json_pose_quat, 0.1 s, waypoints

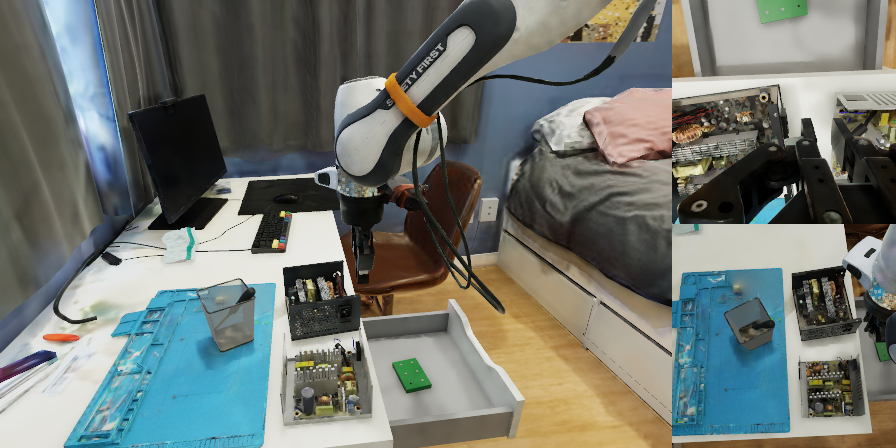R 542 153 160, 0 -2 -100, -93 38 -1, 15. Camera -1 456 535, 83 -38 -40, -43 -90 -2
{"arm": {"position": [0.542, 0.153, 0.160], "rotation": [0.003, 0.559, -0.829, 0.008], "gripper": 0.015}}

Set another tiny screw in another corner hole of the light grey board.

{"arm": {"position": [0.530, 0.094, 0.147], "rotation": [0.000, 0.570, -0.821, 0.000], "gripper": 0.014}}
